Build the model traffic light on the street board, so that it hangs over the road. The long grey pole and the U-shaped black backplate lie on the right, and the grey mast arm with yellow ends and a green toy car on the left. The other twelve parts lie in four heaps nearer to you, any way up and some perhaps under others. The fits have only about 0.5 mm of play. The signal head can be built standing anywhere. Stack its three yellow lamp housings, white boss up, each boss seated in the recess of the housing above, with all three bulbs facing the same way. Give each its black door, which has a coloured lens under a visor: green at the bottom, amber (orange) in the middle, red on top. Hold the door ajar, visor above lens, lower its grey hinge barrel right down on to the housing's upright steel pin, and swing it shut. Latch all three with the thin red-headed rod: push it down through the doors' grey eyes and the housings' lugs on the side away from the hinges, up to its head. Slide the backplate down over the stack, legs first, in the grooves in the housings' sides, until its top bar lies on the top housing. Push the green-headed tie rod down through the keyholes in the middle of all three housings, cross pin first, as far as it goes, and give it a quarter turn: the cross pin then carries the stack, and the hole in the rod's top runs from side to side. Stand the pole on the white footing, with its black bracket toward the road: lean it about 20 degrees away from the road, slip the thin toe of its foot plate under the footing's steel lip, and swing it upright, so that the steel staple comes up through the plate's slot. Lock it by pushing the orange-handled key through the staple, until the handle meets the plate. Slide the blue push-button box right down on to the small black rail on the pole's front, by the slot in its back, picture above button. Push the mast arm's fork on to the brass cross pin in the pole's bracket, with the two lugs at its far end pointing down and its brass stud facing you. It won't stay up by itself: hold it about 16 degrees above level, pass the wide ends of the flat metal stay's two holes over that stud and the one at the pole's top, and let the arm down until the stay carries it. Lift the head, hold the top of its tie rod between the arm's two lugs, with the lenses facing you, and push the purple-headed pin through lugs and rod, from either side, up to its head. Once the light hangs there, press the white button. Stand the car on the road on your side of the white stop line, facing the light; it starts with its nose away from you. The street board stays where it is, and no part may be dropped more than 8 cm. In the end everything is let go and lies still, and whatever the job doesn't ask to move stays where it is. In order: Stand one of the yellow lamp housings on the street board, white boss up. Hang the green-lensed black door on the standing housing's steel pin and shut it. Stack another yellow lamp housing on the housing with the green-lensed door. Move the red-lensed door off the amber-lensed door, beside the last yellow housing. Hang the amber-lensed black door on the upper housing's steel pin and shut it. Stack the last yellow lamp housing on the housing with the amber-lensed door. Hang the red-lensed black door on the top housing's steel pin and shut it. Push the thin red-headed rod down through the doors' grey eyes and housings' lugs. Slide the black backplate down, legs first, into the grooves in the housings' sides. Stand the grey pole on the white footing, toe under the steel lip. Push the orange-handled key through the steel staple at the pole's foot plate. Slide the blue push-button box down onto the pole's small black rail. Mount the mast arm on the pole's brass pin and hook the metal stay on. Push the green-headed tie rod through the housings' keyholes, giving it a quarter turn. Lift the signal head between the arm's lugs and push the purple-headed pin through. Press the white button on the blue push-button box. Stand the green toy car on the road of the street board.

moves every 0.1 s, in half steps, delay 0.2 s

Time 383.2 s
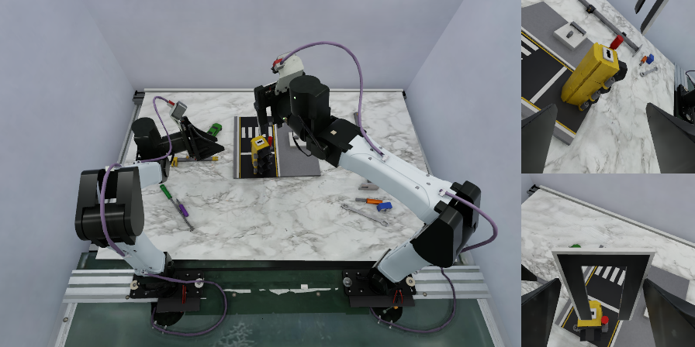C560 R505632380456519588589497545077 L472665372592504540534441427085

R479460499529500519490
R481462498528498517490
R484464499526500516490
R484470499525500515490
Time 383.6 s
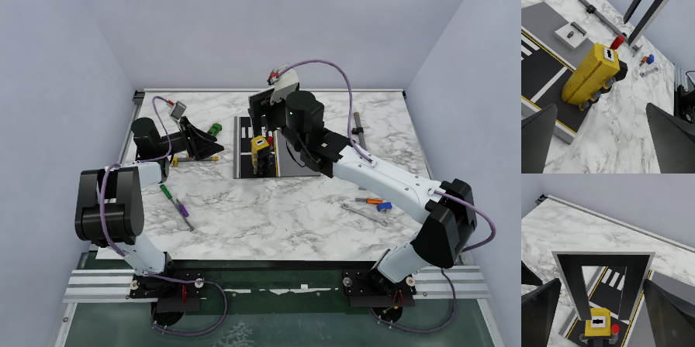C560 R502635380454512588589499546077 L472665372591504540534441427085

R484470499522500514490
R484472499522500514490
R487480500521500512490
R487488500519500511490
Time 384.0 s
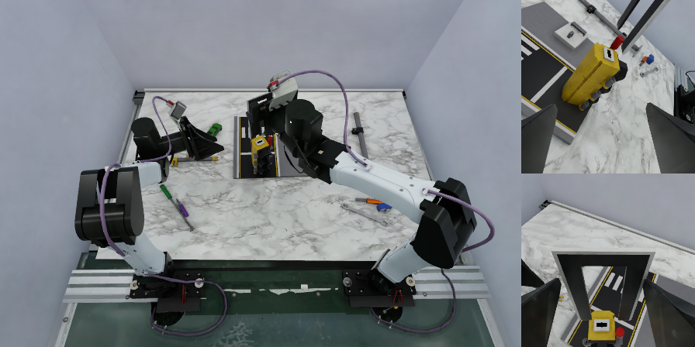C560 R501638379453508588588500547077 L472665372591504540534441427085

R487494502517500507490
R486494503517500507490
R488502503513500505490
R488514503510500502490
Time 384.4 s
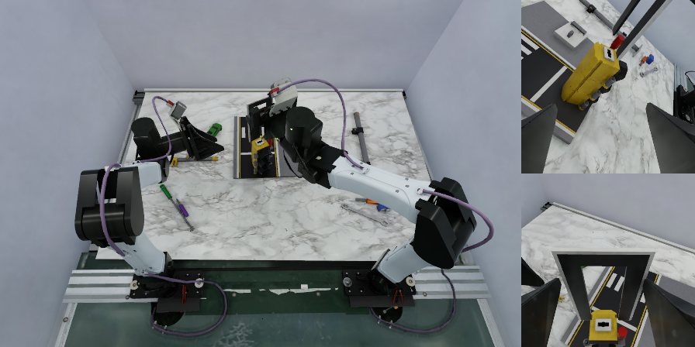C560 R501641379453506588588500547077 L472665372591504540534440427085

R487510504510500502490
R485500505510500502490
R486492507511500504490
R486488507511500504490
